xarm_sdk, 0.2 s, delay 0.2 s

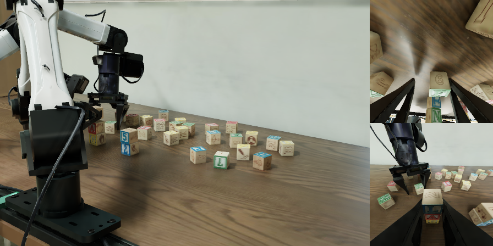R 342 66 78, 98 0 -22, 0 -100 2, 30. L 443 126 20, -20 -10 -97, 51 -86 -1, 60. Camera -368 -766 341, 77 59 -25, 61 -79 1
right.set_servo_cartesian([342.2, 66.3, 78.5, 174.9, -77.2, 5.1])
right.set_gripper_position(252)
left.set_servo_cartesian([443.0, 126.1, 19.9, -179.3, 12.9, 30.7])
left.set_gripper_position(508)

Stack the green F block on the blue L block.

right.set_servo_cartesian([342.3, 65.5, 69.6, 175.5, -77.3, 4.4])
right.set_gripper_position(197)
left.set_gripper_position(475)
